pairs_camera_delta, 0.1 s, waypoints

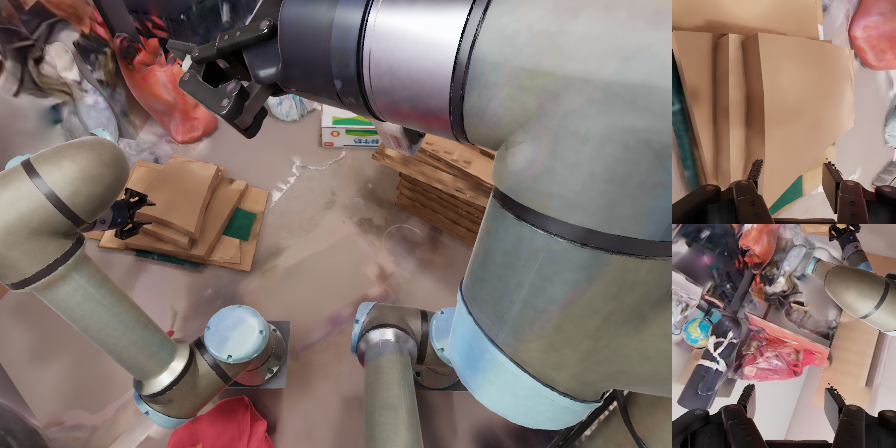R -95 -150 281, -76 -36 54, -48 87 -9, 60. L -533 -32 1098, 23 -7 97, 29 -95 -14, 51. Camera 1202, 1 -49 -87

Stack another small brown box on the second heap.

R: position x=+0 y=+0 z=+0 rotation rx=+0.0 ry=-0.1 rz=-0.1 | L: position x=-14 y=+19 z=+20 rotation rx=-2.7 ry=-1.2 rz=-0.2 grip=-1
